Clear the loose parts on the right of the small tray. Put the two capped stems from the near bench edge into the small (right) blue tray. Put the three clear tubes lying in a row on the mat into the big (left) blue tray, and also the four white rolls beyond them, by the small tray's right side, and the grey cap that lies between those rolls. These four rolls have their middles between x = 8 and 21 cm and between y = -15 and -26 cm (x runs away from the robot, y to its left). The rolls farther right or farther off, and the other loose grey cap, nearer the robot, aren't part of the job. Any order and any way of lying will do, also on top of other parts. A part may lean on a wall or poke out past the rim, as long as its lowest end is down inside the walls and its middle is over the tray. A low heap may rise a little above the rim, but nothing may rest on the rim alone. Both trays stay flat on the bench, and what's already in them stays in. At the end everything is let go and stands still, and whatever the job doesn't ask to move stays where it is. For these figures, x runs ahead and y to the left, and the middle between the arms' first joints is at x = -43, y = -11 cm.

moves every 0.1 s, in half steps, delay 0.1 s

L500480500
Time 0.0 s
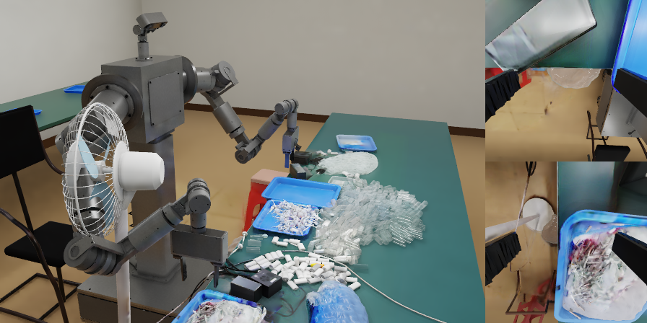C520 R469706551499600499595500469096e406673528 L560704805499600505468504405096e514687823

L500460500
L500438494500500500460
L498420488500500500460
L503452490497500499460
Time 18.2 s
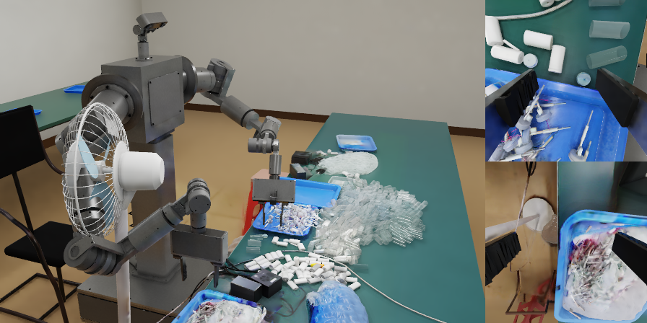C520 R469706551499600499595500469096e406673528 L529712651496591458400498506058e531643764

L442504468519474500500e407492419
L444502480517478500500e417490434
L455500487513482500500e437490455
L472498493506490500500e463494475
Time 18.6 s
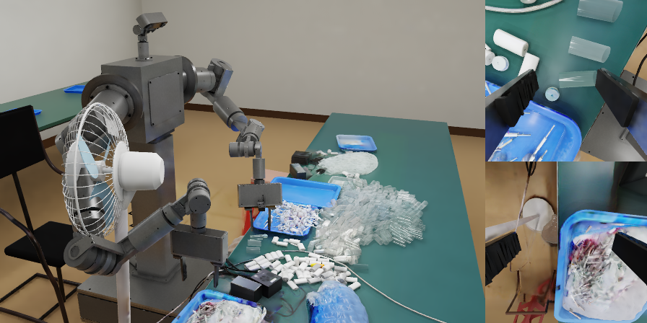C520 R469706551499600499595500469096e406673528 L518713645504596471401500486058e513642748

L489498498e487500494
hold
hold
hold
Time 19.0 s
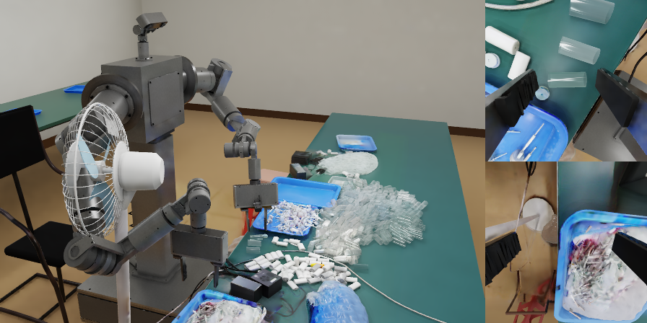C520 R469706551499600499595500469096e406673528 L515713644505596473401500483058e509641745

hold
L500512500
L500524500
L498528501
L498528501
L498522501
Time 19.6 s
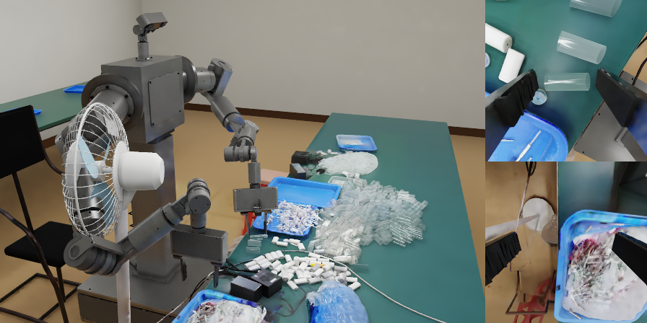C520 R469706551499600499595500469096e406673528 L515718644505596473401500483058e508643745

L501518502e504494499
L500516500e506492498
L504510501
L500506500
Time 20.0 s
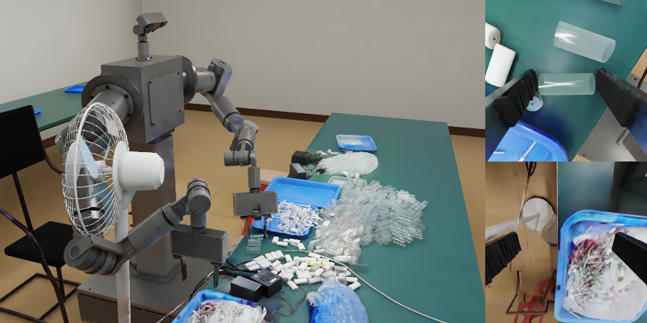C520 R469706551499600499595500469096e406673528 L515722644505596473401500483058e507643745

L500504500500500500481
L500502500500500500481
L500500500500500500492
L500500500500502500492
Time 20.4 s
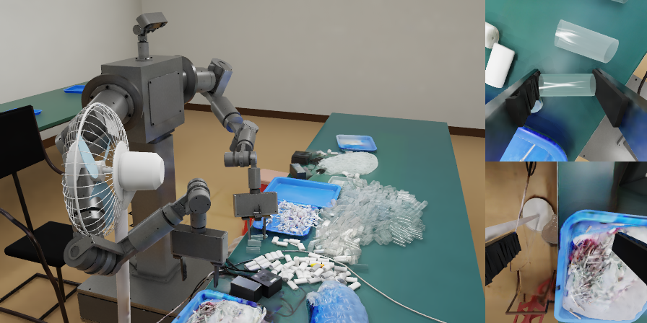C520 R469706551499600499595500469096e406673528 L515722644505596473401500483049e507643745

L500500500500502500492
L500480500
L500460500
L506436504
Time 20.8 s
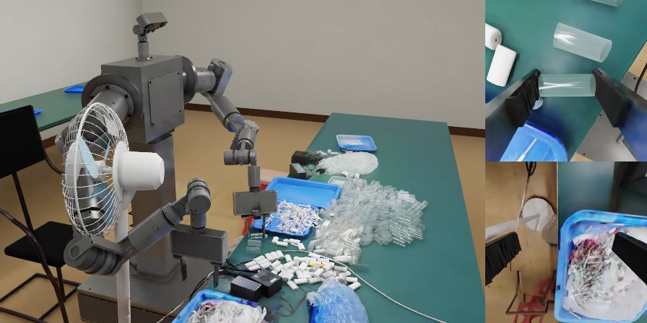C520 R469706551499600499595500469096e406673528 L515719644504596473401500484049e509641745

L507420508e548460508
L521410522506500500490e551444505
L534404536513500500490
L519444518
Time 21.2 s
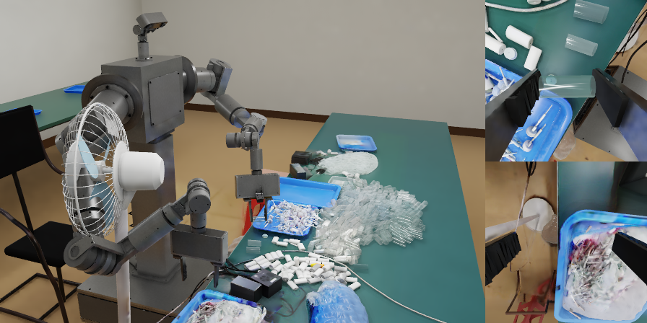C520 R469706551499600499595500469096e406673528 L518702649504597477401500483049e517634746

L504488501
hold
hold
L520502514e514498510
L572510551508502497490e548492532
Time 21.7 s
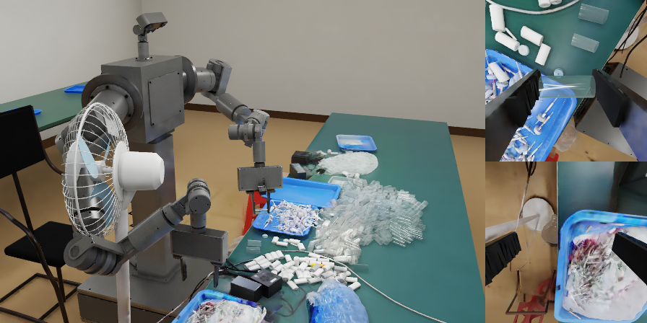C520 R469706551499600499595500469096e406673528 L520698651504598478401500483049e521630748

L632522599516502492490e581482558
L670526647521500493490e607474591
L682528692526500497490e617468617
L671528719529498502490e610462633
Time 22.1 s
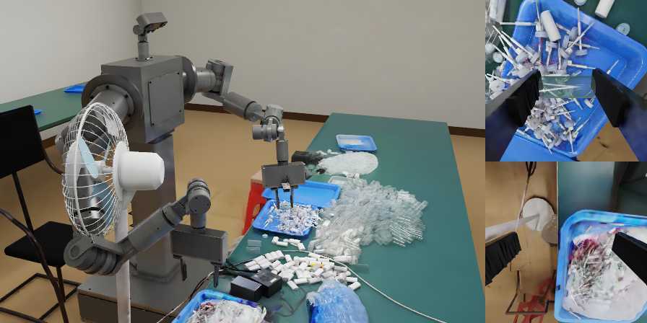C520 R469706551499600499595500469096e406673528 L549703677507599492401506486049e539626763

L641524725526496508490e593462639
L604518711523496511490e570466630
L566512670519494510490e546474603
L535506602511496507490e525486563
